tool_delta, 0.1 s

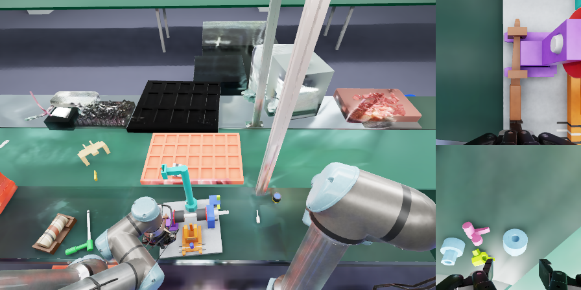R 570 909 519, 67 71 21, -30 0 95, 61. L -221 948 336, 0 100 0, 100 0 9, 1. Camera 974, 0 73 68, 100 0 0

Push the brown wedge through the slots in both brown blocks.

R500500500500500500499 L505500499500500500499
